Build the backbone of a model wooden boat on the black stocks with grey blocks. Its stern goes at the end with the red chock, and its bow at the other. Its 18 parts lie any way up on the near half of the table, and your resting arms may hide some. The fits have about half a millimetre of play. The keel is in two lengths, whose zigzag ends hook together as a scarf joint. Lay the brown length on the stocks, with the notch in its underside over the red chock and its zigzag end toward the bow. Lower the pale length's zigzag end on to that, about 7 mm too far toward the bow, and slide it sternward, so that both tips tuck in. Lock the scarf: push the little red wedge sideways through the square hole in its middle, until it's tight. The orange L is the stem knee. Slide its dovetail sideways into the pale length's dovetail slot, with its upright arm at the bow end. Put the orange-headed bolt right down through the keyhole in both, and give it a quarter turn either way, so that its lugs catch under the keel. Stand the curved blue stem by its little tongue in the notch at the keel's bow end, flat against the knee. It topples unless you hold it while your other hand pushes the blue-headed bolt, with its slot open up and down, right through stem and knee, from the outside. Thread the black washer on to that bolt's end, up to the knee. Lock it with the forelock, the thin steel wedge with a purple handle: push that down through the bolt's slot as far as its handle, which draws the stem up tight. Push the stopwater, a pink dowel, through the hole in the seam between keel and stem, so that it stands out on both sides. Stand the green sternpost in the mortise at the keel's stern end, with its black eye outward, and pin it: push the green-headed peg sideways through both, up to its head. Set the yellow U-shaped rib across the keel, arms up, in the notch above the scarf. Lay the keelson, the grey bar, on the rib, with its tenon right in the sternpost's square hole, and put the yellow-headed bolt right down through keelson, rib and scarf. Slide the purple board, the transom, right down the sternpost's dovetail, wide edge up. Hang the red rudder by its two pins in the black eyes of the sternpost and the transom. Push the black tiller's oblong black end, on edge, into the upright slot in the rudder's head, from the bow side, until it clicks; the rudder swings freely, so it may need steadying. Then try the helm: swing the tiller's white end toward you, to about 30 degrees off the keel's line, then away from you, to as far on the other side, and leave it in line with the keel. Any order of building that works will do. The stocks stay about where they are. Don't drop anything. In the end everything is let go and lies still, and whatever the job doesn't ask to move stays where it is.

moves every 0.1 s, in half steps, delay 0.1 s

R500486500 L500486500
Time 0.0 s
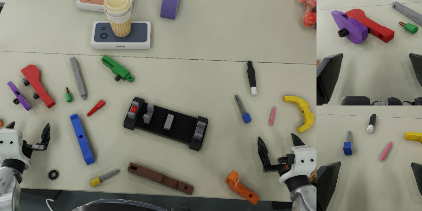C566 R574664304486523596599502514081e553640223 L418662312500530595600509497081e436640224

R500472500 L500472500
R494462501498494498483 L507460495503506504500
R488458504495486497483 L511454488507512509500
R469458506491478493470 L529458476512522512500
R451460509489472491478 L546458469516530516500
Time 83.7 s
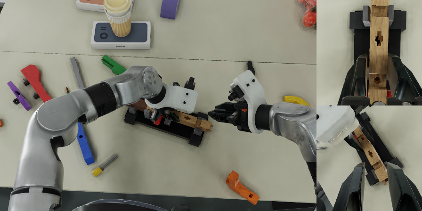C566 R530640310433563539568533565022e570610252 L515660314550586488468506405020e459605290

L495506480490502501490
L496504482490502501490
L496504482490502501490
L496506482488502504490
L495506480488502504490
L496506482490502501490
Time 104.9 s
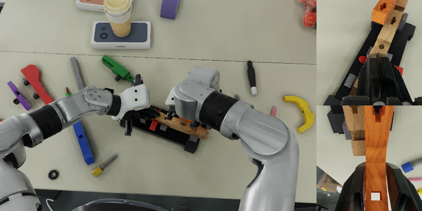C566 R532654307523597491539499592019e539595279 L502656314583555504504501400000e434612281

R510498527507478495490
R513496533509474495490
R513494537509472493490
R513492537511472492490
R515492534511478492490
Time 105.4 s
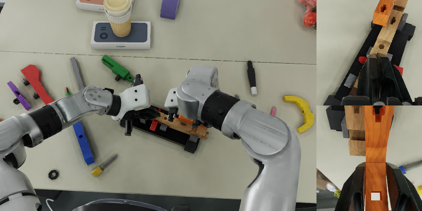C566 R532654309524597492525502597019e539594279 L502656314583555504504501400000e434612281

R515490532511480494490
R514490530513486494490
R516490530513490494490
R514488528513494494490
R514488528513494494490
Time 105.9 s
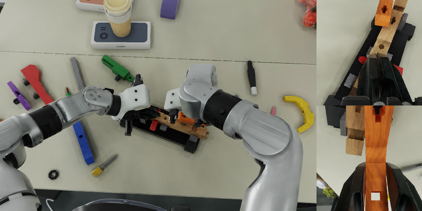C566 R532654310524597493516503599019e539594279 L502656314583555504504501400000e434612281

R516488526513496494490
R516488526513498494490
R514488526513498494490
R514488526515500494490
R511490519512500496490
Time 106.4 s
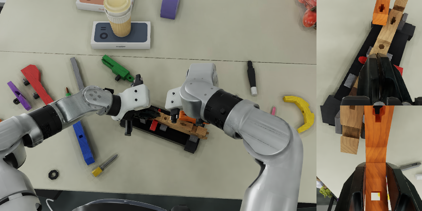C566 R533654312525597497514500599019e540594279 L502656314583555504504501400000e434612281

R506492511508500497490
R501496506
R499496504
hold
hold
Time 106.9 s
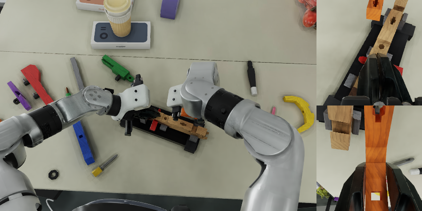C566 R534653313527596500514496599019e540593279 L502656314583555504504501400000e434612281

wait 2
R499500496496502503490
R497498492494504503490
R497498490494504503490
R497498490494504503490
R497500490494504503490
R497500490494502503490
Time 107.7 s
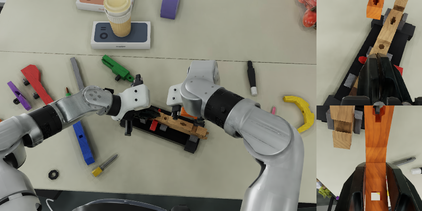C566 R534652313526597498516498599019e539593279 L502656314583555504504501400000e434612281

R497502494
R497502494
R497502496
R499502494
R499502496
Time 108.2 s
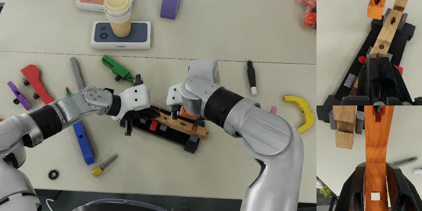C566 R533652312525597496516499599019e539593279 L502656314583555504504501400000e434612281

hold
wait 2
R500502498
R499504494500502502490
R497506492
R495508493
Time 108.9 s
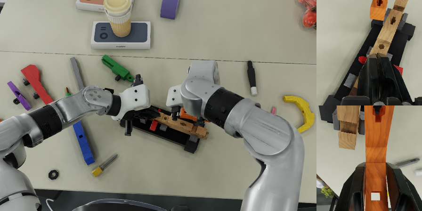C566 R533653311525597496517500599019e540593279 L502656314583555504504501400000e434612281

R495510493
R495510493
R495508493
R495506495
R495504495
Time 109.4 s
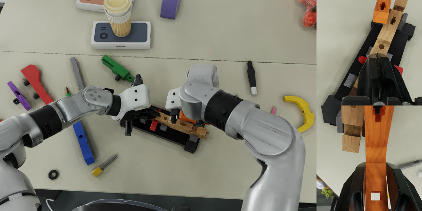C566 R532654310525597496517500599019e540593279 L502656314583555504504501400000e434612281

R497504494
R495504495
R493504495498502500490
R493504495498504500490
R493504495498506502490
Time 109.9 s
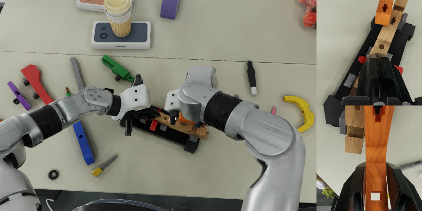C566 R532654309525597495517500598019e540593279 L502656314583555504504501400000e434612281

R495502495500508502490
R495502495500508502490
R495502493500508500490
R495504493498508500490
R495504491498510502490
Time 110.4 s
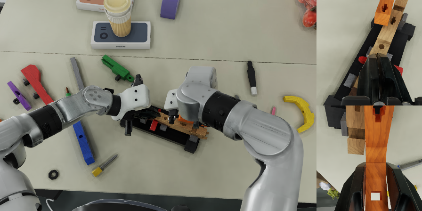C566 R532654309525597494523500597019e539594279 L502656314583555504504501400000e434612281

R495502491498512502490
R494502489498512502490
R494502489498512502490
R495502491498512502490
R494502489498512502490
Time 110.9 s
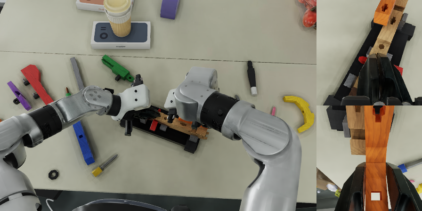C566 R532654307524597493531499595019e539594279 L502656314583555504504501400000e434612281

R494502489498510502490
R494502489498506502490
R494502489
R495502491
R495502491494502503490
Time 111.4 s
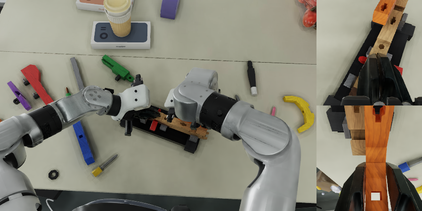C566 R532654307524597493535498594019e539594279 L502656314583555504504501400000e434612281

R495502493494502503490
R495504491494502503490
R495504493
R495502493
R495502495
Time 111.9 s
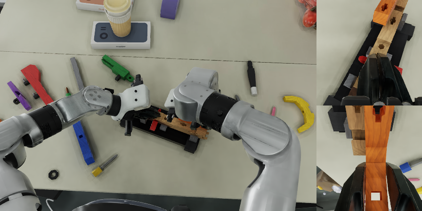C566 R531654306524597492536499593019e539594279 L502656314583555504504501400000e434612281

R497502496
R498502498
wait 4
R500502502504500499490
R498502502
R499500504506498497490
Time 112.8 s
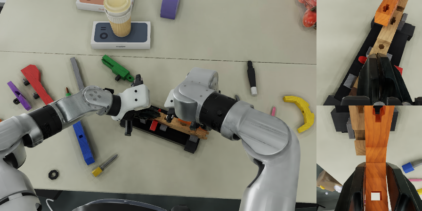C566 R531654306523597491537499593019e539594279 L502656314583555504504501400000e434612281

R501502504506498497490
R502502502506498497490
R502500500
R502500498
R500500498
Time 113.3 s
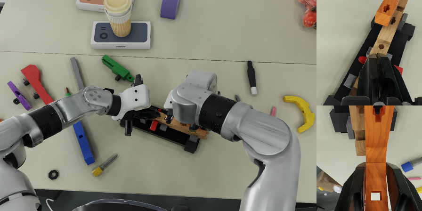C566 R531654306525597494536497593019e539595279 L502656314583555504504501400000e434612281

R498500498
R497500496
R499502494
R499502496
Re500490500
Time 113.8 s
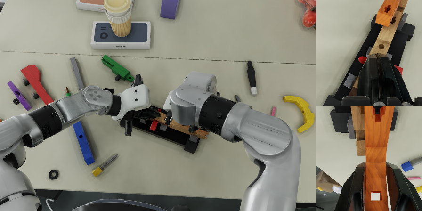C566 R531654305525597495536496593019e539595279 L502656314583555504504501400000e434612281

Re498490500
R499502496
R499502496
hold
hold
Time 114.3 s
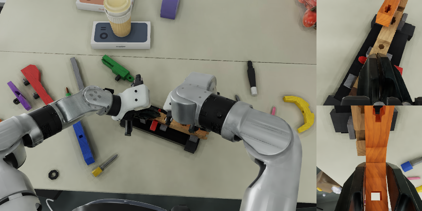C566 R531654305525597495536495593019e539594279 L502656314583555504504501400000e434612281

hold
R499500496496500503490
R499502496
R497502496495498505490
R497502492494498503490
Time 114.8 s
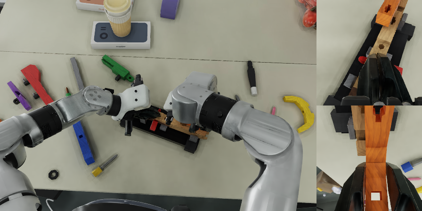C566 R531654305524597494536497593019e539593279 L502656314583555504504501400000e434612281

R494502487
R494502485
R491502481
R492502483
R497500494e498492500
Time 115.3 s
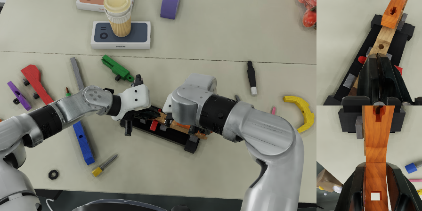C566 R530654303523597491536500593019e540593279 L502656314583555504504501400000e434612281

hold
hold
R501502506
R503502506
R503500506
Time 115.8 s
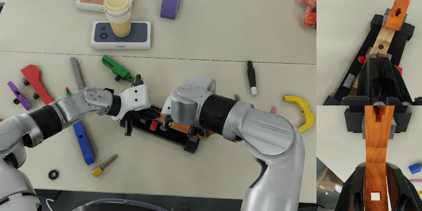C566 R530654302523597490536501593019e539592279 L502656314583555504504501400000e434612281

R501500506
R501502506
R503502506
R503500506
R503500506
R503502506
R503502510
R506502511
R506502511
R504502512506496499490
R504502512506496499490
R503502510506496499490
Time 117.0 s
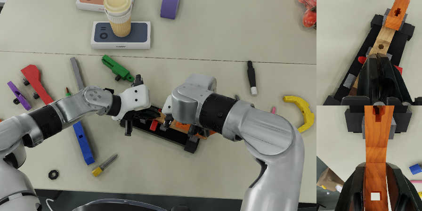C566 R530654302522597489536502593019e539592279 L502656314583555504504501400000e434612281

R503502510
R503502510
R504502512
R504500512
R503502510
R503502510
R503502510
R503502510
R503502510
R506502511
R506502513
R506502513
R504502512
R504502512
R504502512506498499490
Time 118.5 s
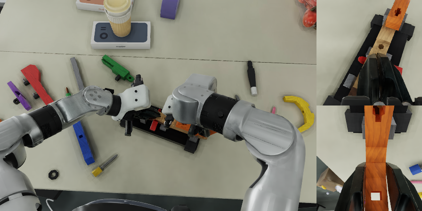C566 R530654302522597489536502593019e539592279 L502656314583555504504501400000e434612281

R504502512506498499490
R504502512506498499490
R504502512506498499490
R504502512506498497490
R504502512506498497490
R504502512506498499490
R504502512506496499490
R504502512506496499490
R504502512506496499490
R503500506502498500515
R500500502500500500515
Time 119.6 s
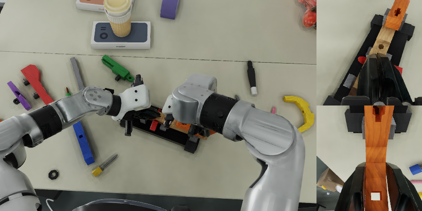C566 R529654302521597489535503594022e539592279 L502656314583555504504501400000e434612281

R503498504502502498511
R507494509506504497500
R504498516510502499500
R497502519512502502500
R489504522515502504500
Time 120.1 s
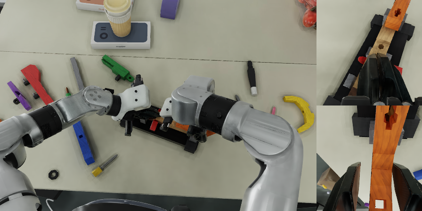C566 R528656301519597487534506594033e539593279 L502656314583555504504501400000e434612281

R485504524515502506500
R485504524515502506500
R485506524513500506500
R485508522513496504500e492498501
R485510520511496505500e492498501
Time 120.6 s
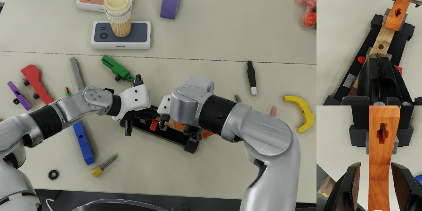C566 R525657303514599492537502593033e539596279 L502656314583555504504501400000e434612281

R486514514509496505500
R494504515508502503500
R496500515508502503500
R496502513508500503500
R498496512506500501500
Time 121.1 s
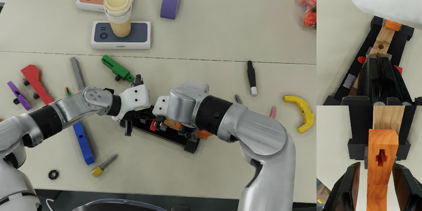C566 R522660304511599495535501594034e538597279 L502656314583555504504501400000e434612281

R500494512506500499500
R502494512506502499475
R501492510506500499475
R501492504502500500485
R498492500500500500490
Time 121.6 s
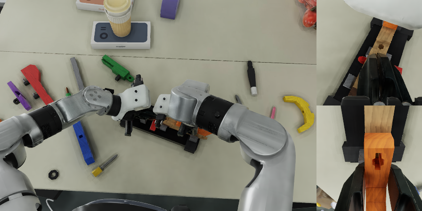C566 R523661306511599498535498594020e538597279 L502656314583555504504501400000e434612281

R498494502500500500490
R498494502500500500490
R498494502
R498494502
R498494502
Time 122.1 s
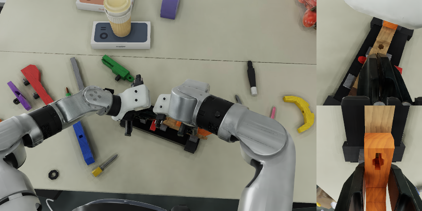C566 R523660306511599497535499594020e538597279 L502656314583555503504501400000e434612281

R498494502
R498494502
R498496502
R498496502
R498494502
R498494502
R498496502 L498504500
R498496502 L498504500
R498496502
R498496502 L498504502
R498496502 L498504502
R498498502 L498504502
L498504502
L498504502
L498504502
L498504502
L498504502
L498504502
R500500502500500500514 L498490502
R500500500500500500513 L496476503
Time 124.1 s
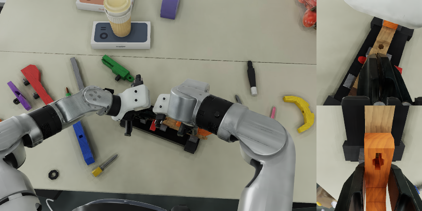C566 R522660305511599496536499593022e538597279 L502656313583555503503501400000e434611280

R502502502500500500509 L488464502
R512508502 L482454504502498500500
R510496503 L481448507508506503515
R508482503 L487442506515514506515
R504468501 L475444506520520513529
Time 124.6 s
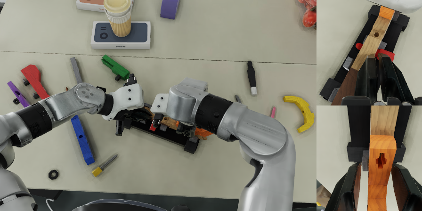C566 R521658306510599497534500594031e538595279 L496653312578562501502499400013e431606279

R500464500 L458452504523522519519
R497458496 L444456502523526523518
R495452497498500498500e487454494 L437460499526530525509
R491438495501502504500e498446488 L431464499526530525505
R489430491504504512500 L429468500526530525500
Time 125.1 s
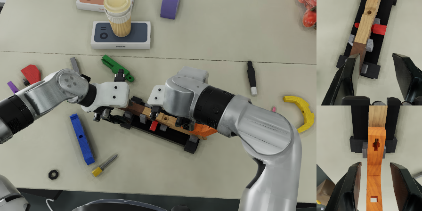C566 R519647306509600498534499594031e538587278 L481648311563578497484509402039e427599276

R493450491502504512500 L452472503520522515500
R491454491507502519500 L452474505520522513500
R489454493511504525500 L444476504522524515500
R489456495513504524500 L447476507522522513500
R487462494513504524500 L443480508522522515500
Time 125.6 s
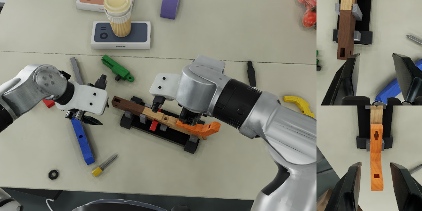C566 R518636305495600504538498592031e544580274 L466647309548588496467514406039e423595271

R489466493514504526500e541484474 L439482508520524515500
R493470495514504526500e541484472 L437484509520522515500
R491478491512502527500 L434488507520522515500
R493484491512502529500 L428492506521522517500
R493482493512502529500 L428492506521524517500
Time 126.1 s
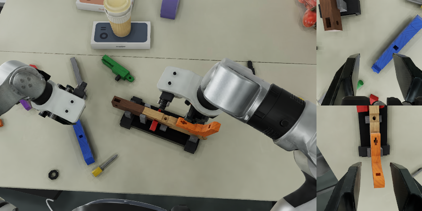C566 R518630304478596515542496590031e553579268 L451648309534594499453517413039e421594268

R493482495514502528500 L428494506519524518500
R493484495514502526500 L426496506519522518500
R497486494514504528500 L422498507519522518500e492508489
R495486495514502528500 L420500507519522518500e493512491
R497488494516502528500 L426494516522522515500
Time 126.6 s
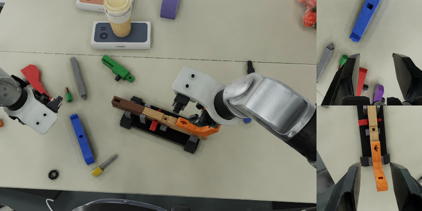C566 R518627303461588525547496588031e562582261 L432652307517599501438511422039e419595265

R497488494516502528500 L428488522526524513500
R495492497511500521500 L454490516519516507500
R495492497511500521500 L451496511515516508500
R499494496513500522500 L445500512517516510500
R505496495514504526500 L425506510518518514500
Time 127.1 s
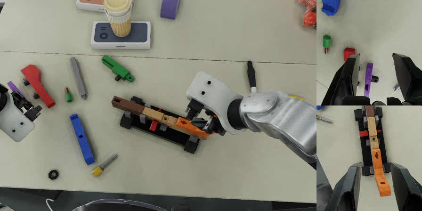C566 R519627302448578534550496587031e568585253 L418653309506599510428512432039e419597266

R498494498511500519500 L448500507513514508500
R500496498513500520500 L448504503511514509500
R508500497513502522500 L442506506514516510500
R513502494516504526500 L426512504514518516500
R515506494521504531500 L421516501515518518500
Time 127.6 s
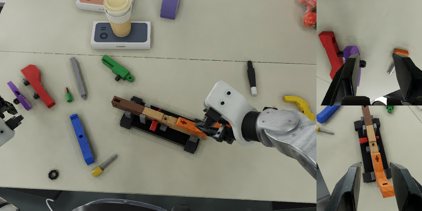C566 R521627300437565542553498584031e572588243 L404657311497598519419509442039e421599268

R523514489523504535500 L419520499513518520500
R532522485526504539500 L438522503513516518500
R538526483528504541500 L454518502510512515500
R542530484522502529500 L476508503509506507500
R542528484517502518500 L493500505506504503500
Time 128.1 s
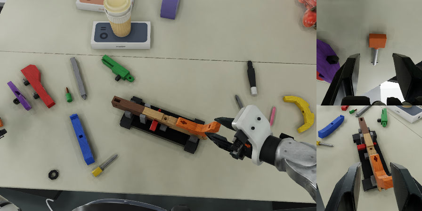C566 R528633297425539553558501581031e574590235 L391662311486595528412501453039e421601268

R537526487509500509500 L500498502
R528526486505500505500 L500494500
R524522487 L500494502
R522518487 L502494500
R518516487 L502494500
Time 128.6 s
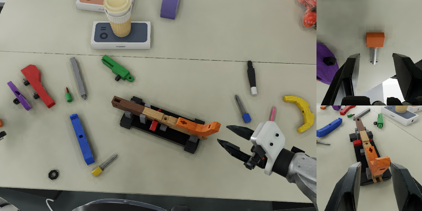C566 R534637296424533555558499581031e574592235 L391663311486595529411500455039e420601268

R516516488 L502492500
R514516488 L502492498
R514514488 L502494498
R516512486 L502496502
R512510488 L503496504
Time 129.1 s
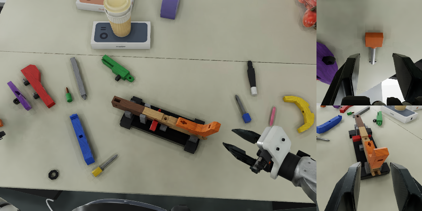C566 R537639294423533555558499581031e574593235 L391663311486595529412501453039e420601268

R507508491
R505506495
R505506493
R505506493
R505506493
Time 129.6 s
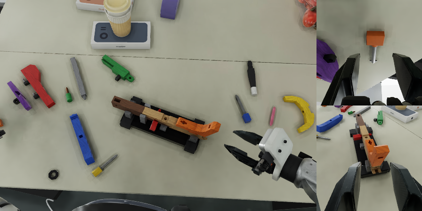C566 R538639294423533555558499582031e574593234 L391662311487595529412502453039e420601268

R503506495
R502504498
hold
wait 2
L498512500
L498524500498502502500
